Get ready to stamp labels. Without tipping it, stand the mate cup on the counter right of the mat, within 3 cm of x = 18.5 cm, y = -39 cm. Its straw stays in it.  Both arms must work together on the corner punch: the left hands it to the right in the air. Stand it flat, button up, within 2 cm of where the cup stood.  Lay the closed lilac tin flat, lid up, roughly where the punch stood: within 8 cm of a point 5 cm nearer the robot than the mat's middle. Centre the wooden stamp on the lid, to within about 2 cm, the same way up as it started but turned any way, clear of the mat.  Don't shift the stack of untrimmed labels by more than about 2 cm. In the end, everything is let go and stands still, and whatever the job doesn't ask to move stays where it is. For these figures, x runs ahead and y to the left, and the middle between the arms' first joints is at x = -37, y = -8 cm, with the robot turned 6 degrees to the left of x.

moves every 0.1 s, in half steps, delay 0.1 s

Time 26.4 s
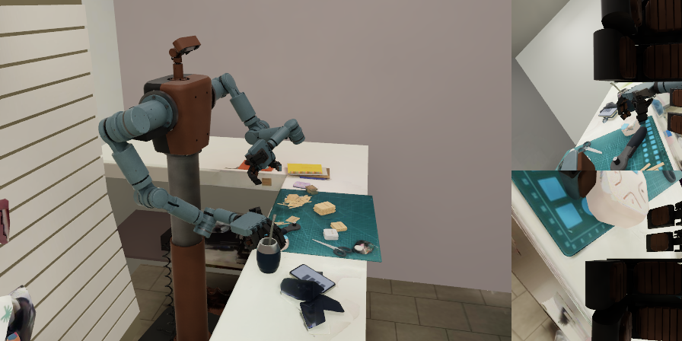C520 R517710625535593508463506593074e414668634 L518669709555492417419518444094e499657799

hold
hold
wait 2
R500488500
R500476500
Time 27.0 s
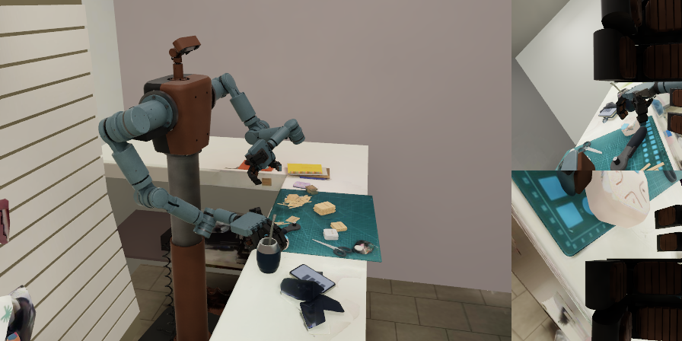C520 R517709625534594508463506593083e414668634 L518669709555492417419518444094e499657799

R500484500
R498486501
R498476501
R500484500
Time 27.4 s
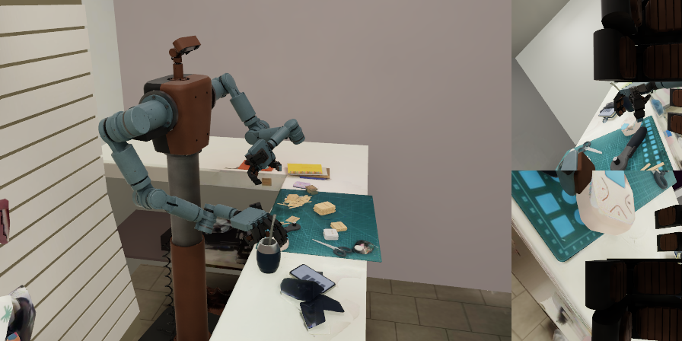C520 R517704625535593507463506593083e412669633 L518669709555492417419518444094e499657799

R500486500
R500476500
R500484500
hold
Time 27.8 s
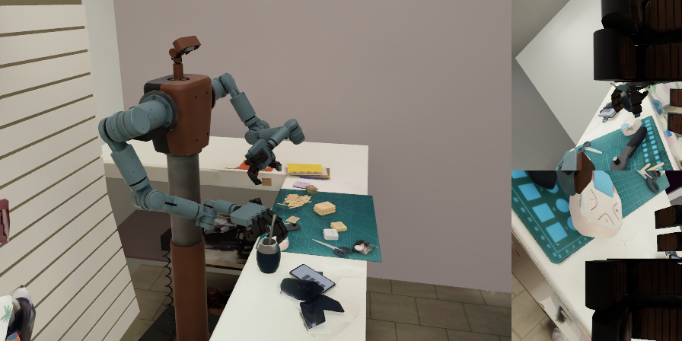C520 R517700625535593507463506593083e411669632 L518669709555492417419518444094e499657799

hold
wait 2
R488498513e489502506
R457492545498498501500e462510518
R422482572e432514530
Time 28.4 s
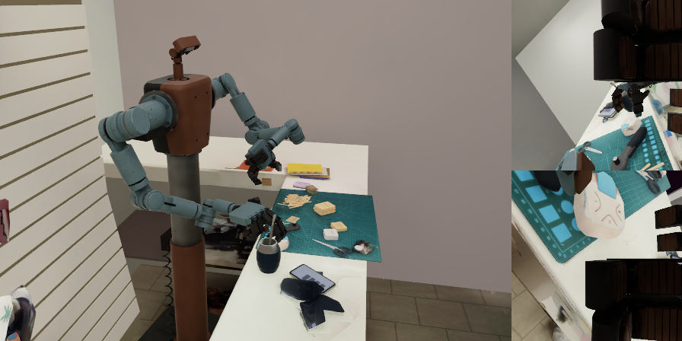C520 R515700628535594507463507593083e408669633 L518669709555492417419518444094e499657799

R403472575e417512534
R410468557e422506530
R439478532504502499500e447502519
R476492511e479500507
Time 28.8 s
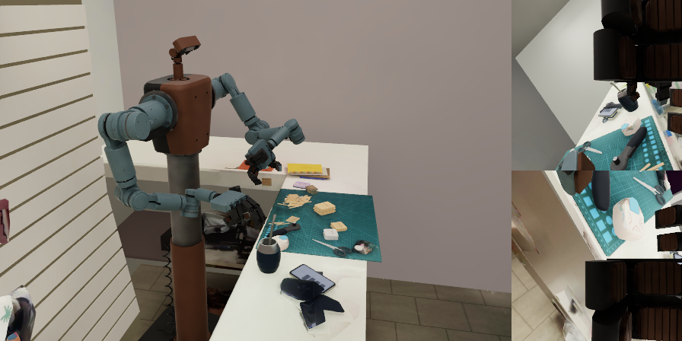C520 R496694641535594507463507592083e394671639 L518669709555492417419518444094e499657799

R494498502
hold
hold
hold
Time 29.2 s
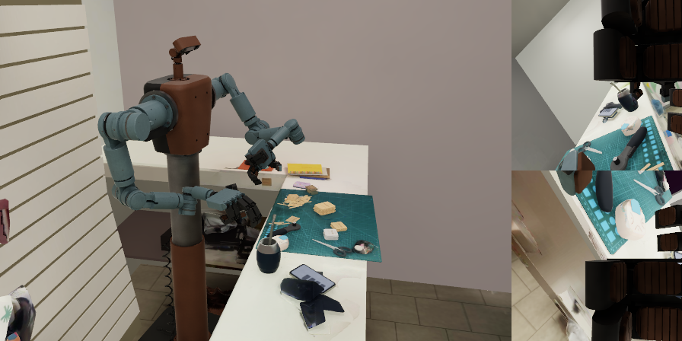C520 R495693642535593508463506593083e392671640 L518669709555492417419518444094e498657799

hold
L504502499501498502500e498502501
L513502500500490506500e495506504
L522504503498480513500e489512510
L532510506497472520500e482518515
L543514512497464527500e476522517
L550518521499456532500e471524521
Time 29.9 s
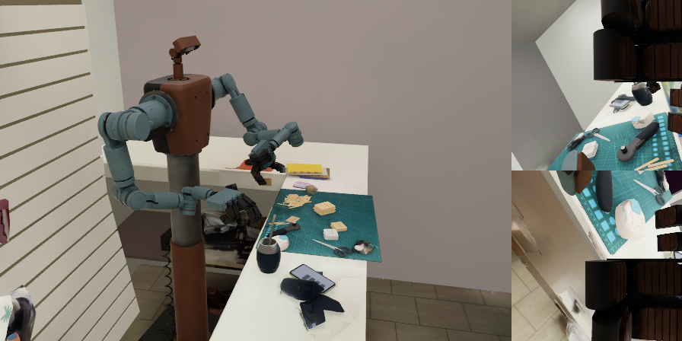C520 R495693642535593508463506593083e392671640 L524671710570499428429507430094e496660801

L557522529497450539500e467526527
L561528540496448544500e463526528
L561536553496444548500e460526531
L560540566493442553500e455528535
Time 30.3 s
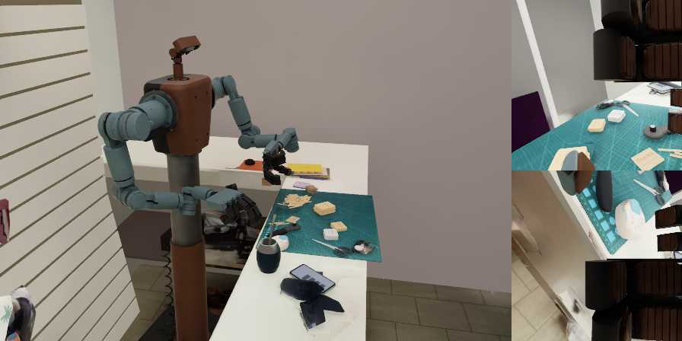C520 R495693642535593508463506593083e392671640 L537676717589525461463487408094e488665806

L555544578492442556500e453524536
L552546586490440556500e450522537
L544548595487440558500e448520538
L536548602485442559500e448516538
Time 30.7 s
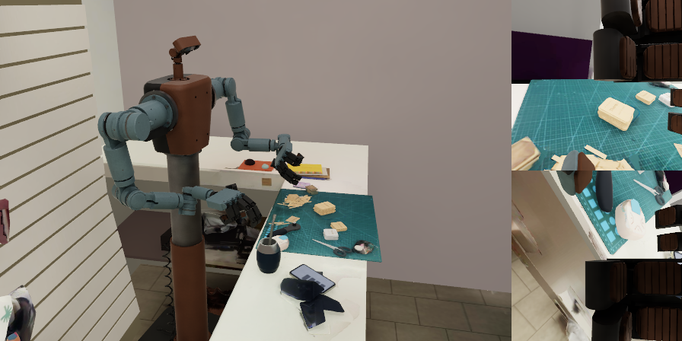C520 R495693642535593508463506593083e392671640 L549685735578563498517475405094e478670814

L529544604483444555500e450512537
L522538603480448552500e450510539
L517534600479450548500e453506536
L511528598481454541500e454504533
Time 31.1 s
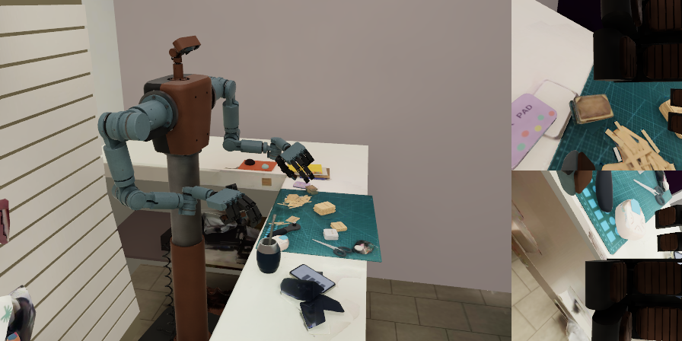C520 R495693642535593508463506593083e392671640 L556693757541591512564481426095e467673822

L506522589481460536500e460500531
L503518580480464533500e463500528
L503512569483468523500e468498524
L500508555487474517500e475498519
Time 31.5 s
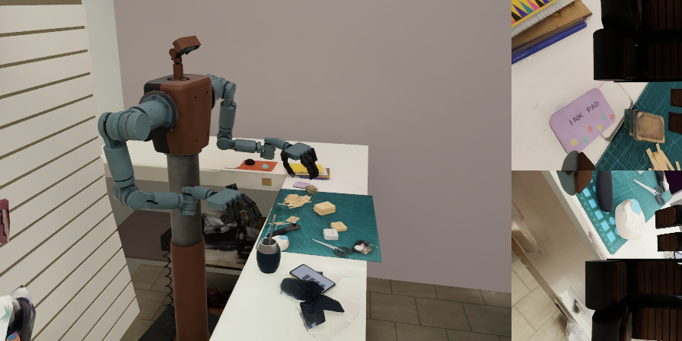C520 R495693642535593508463506593083e392671640 L557698776511599505587492452095e459673829

L499506539490484514500e483498512
L499504522494492508500e492498507
L501500508e497500503
hold
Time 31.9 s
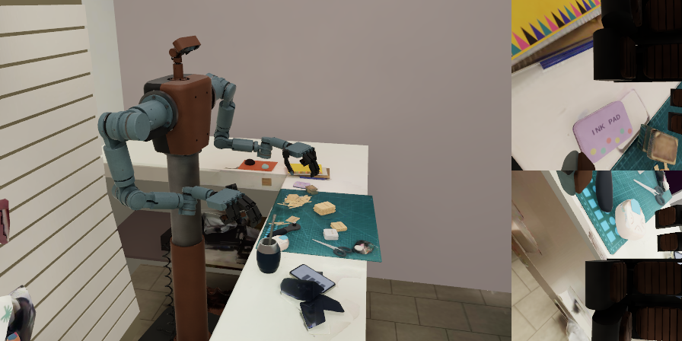C520 R494693642535593508463506593083e392671640 L557698783502600499593498462095e456673831

hold
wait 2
L500512500
L502524499
L501526497500502500500
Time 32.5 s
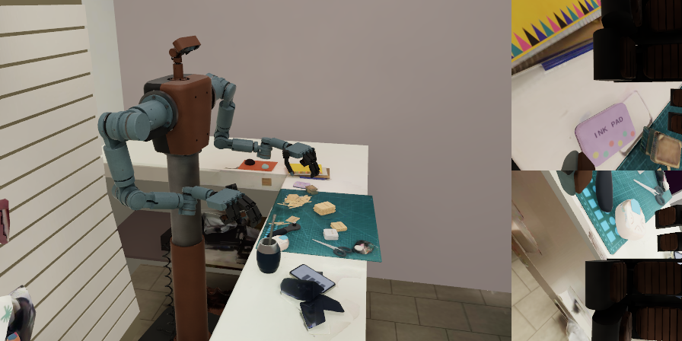C520 R494693642535593508463506593083e392671640 L558700783502600499593498463095e456673831

L501526497
L502526499
L502526499498502501500
L502526499
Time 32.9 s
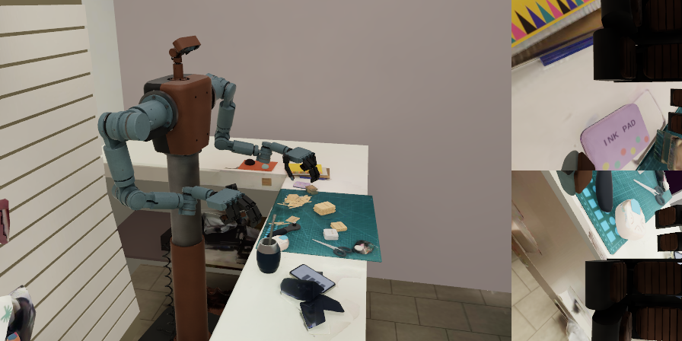C520 R494693642535593508463506593083e392671640 L558706783503600499592497461095e457674828

L502526499
L501518497500502500491
L501512497500502500491
L502506499500500500475
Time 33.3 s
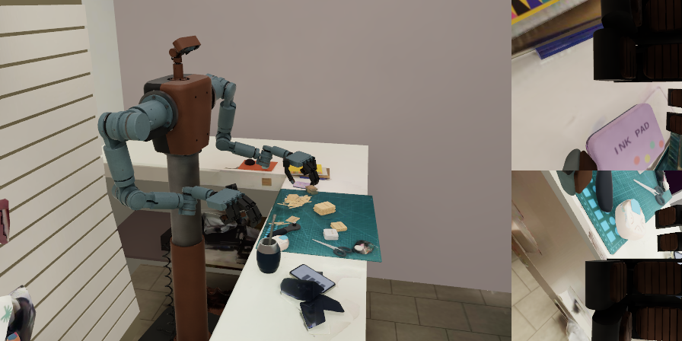C520 R494693642535593508463506593083e392671640 L558711783503600499592497460088e459674826

L500500500500500500479
hold
hold
hold
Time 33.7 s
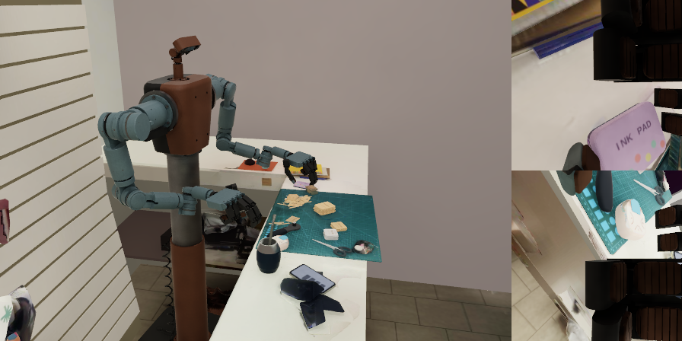C520 R494693642535593508463506593083e392671640 L559711783503600499592497460074e459674826

hold
L500488500
L500476500
L500486500
L500486500
L500476500
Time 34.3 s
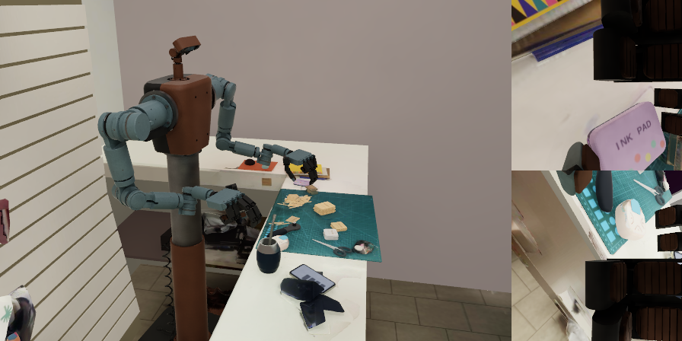C520 R494693642535593508463506593083e392671640 L558708782503600499591497460074e459674827

L501486502
L501486502
L500476500
L500484500
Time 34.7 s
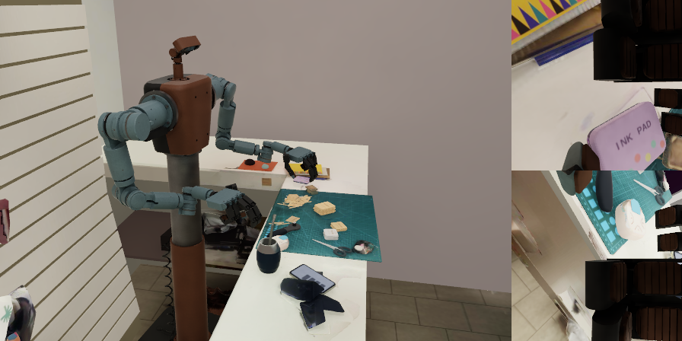C520 R494693642535593508463506593083e392671640 L558703782502600499591497460074e458673829

L500486500
L498476501
L501484502
L501486502
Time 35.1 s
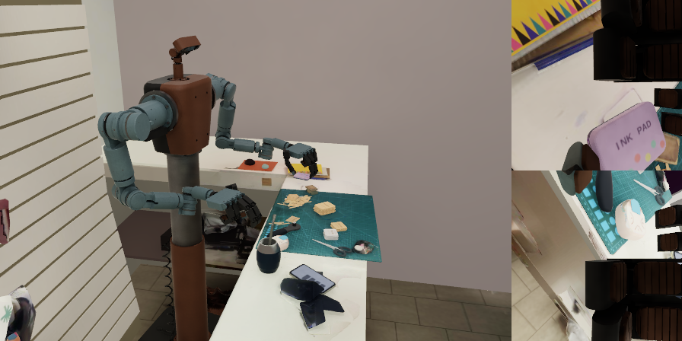C520 R494693642535593508463506593083e392671640 L558699782503600498591497460074e458673831

L500476500
L500484500
L500486500
L500476500
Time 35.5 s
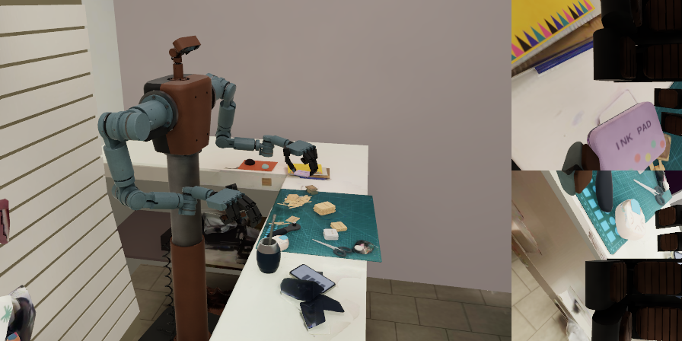C520 R494693642535593508463506593083e392671640 L558696782503600499591497460074e458672833

L501484502
L501486502
L500478500
L500486500
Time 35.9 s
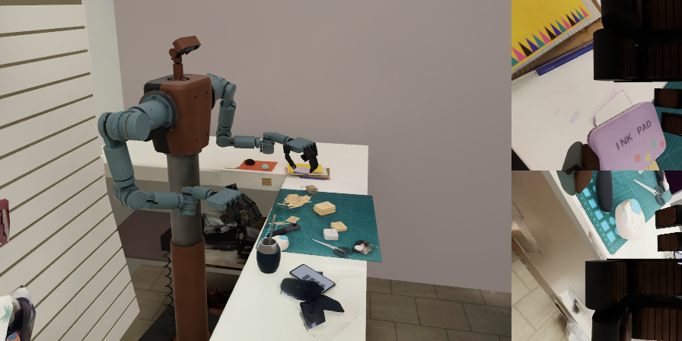C520 R494693642535593508463506593083e392671640 L558691782502600498591497460074e458672835

hold
hold
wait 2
L504508488498500501500e504502488
L514528448496500506500e516510456
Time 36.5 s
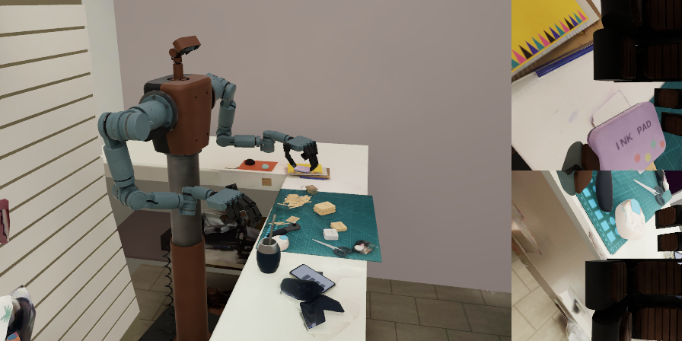C520 R494693642535593508463506593083e392671640 L558691782503600499591497460074e460672834

L521546391493504509500e534512418
L517546328493512509500e550508389
L501526275494524506500e559494373
L478496247497534499500e560480370
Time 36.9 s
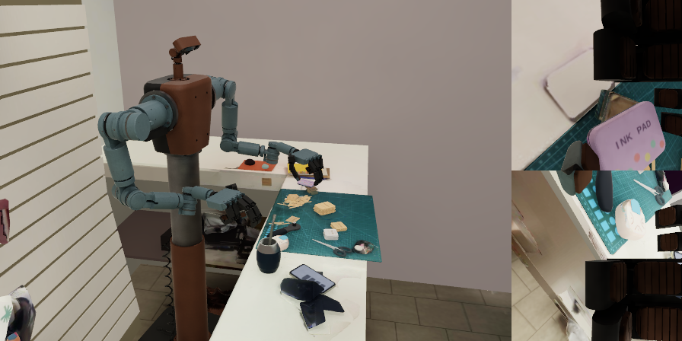C520 R494693642535593508463506593083e392671640 L561700754497600496589501454073e467673817

L458470256500538494500e554468383
L451458303503536490500e541466407
L464468381503522490500e525476444
L486484456499508496500e508490480
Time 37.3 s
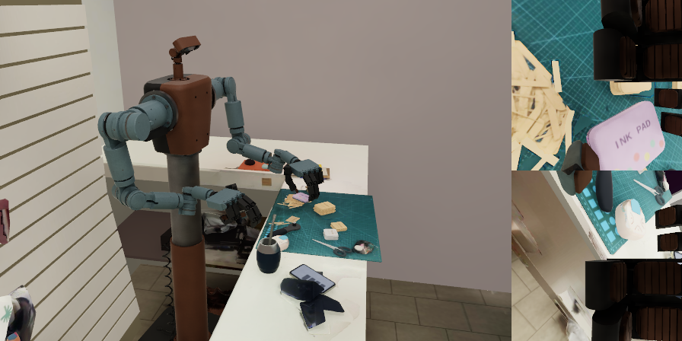C520 R494693642535593508463506593083e392671640 L553695708501600498574498433073e476668795

L497498492
hold
hold
hold
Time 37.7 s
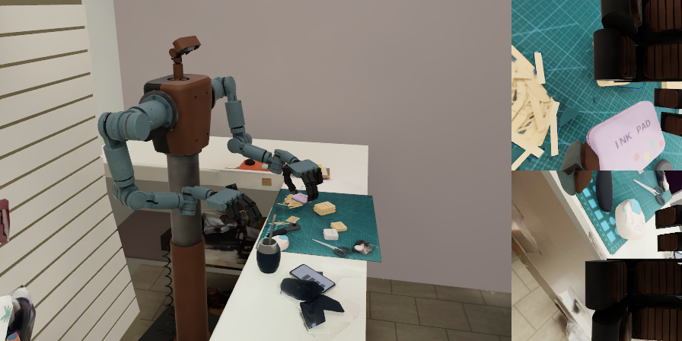C520 R494693642535593508463506593083e392671640 L552695705502600498573497431073e477667793

L500512500
L500524500
L497526499
L497524499
L500524500
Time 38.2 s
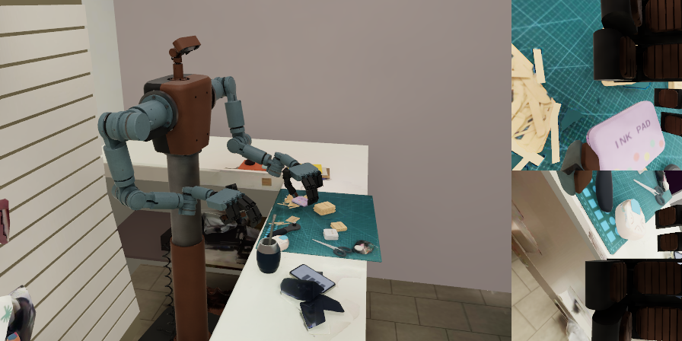C520 R494693642535593508463506593083e392671640 L553699705503600498573497431073e477666792

L500526500
L498526501
L497526499
L499524498
